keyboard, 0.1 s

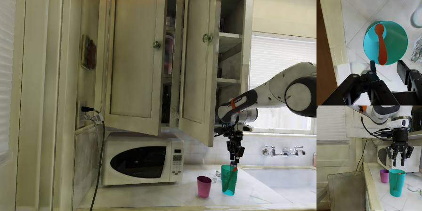R 442 284 854, 3 100 1, -7 -1 100, 36. Camera 476, 0 0 100, 100 -5 0

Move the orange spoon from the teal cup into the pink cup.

> s1
